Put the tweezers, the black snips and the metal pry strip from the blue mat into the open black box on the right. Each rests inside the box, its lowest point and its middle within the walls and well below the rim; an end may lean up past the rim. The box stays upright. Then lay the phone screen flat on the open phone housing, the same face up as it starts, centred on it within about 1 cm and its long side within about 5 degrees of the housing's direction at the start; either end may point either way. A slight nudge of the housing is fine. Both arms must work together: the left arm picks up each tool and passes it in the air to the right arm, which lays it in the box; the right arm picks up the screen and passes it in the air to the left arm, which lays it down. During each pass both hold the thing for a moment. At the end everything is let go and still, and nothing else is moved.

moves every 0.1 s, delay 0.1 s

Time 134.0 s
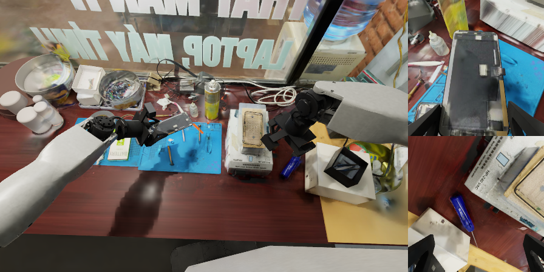C562 R567647323500600498451502587090e663578276 L464662345567563540551500414067e389602225 E488562

R502500504 L477519512
R501500504 L480517508
R501500504 L481517507499501501490
R501500504 L478518509
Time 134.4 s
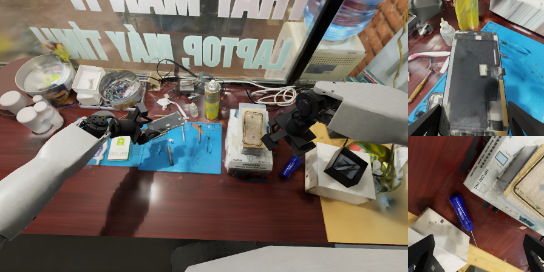C562 R567647323500600498451502587090e664578276 L455669349566564540551500414067e391604227 E488562

R501500503 L477519512499501500490
R500500503 L482513509
R500500502 L482511511
R501500503 L480515511500502500490
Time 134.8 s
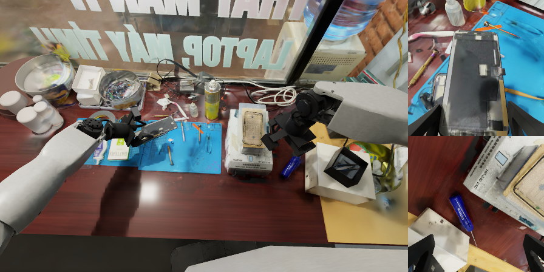C562 R567647323500600498451502587090e664578276 L446677351566565538550499414067e393605230 E488562

R501500503 L477518514
R500499503 L482512511
R500499502 L486512508500500501490
R500499502 L488514507
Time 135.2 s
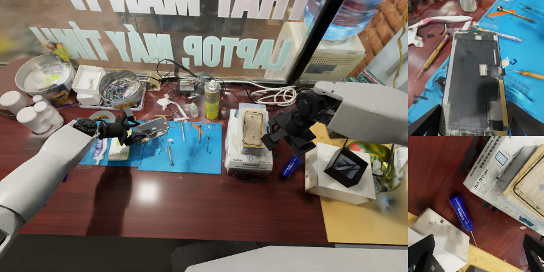C562 R567647323500600498451502587090e664578276 L437685355565566538550500414067e396607234 E488562

R501499503 L492512508
R501500503 L493510507
R500500503 L494507505
R500499502 L497502504
